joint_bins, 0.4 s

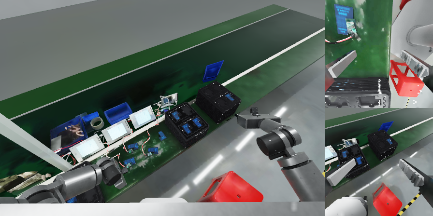R joints 110 -90 70 84 -12 -57 -158, 548 -419 428, 77 0 -64, 1 -100 2, 78. L joints -99 -105 130 -32 6 44 13, 333 240 102, 5 -8 -100, -85 -52 0, 78. Torso joints 254. Base. Camera 83 -1 1069, 63 0 -78, 0 -100 -1

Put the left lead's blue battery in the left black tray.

128 128 128 128 128 128 128 254 128 128 128 128 128 128 128 254 128 142 134 122
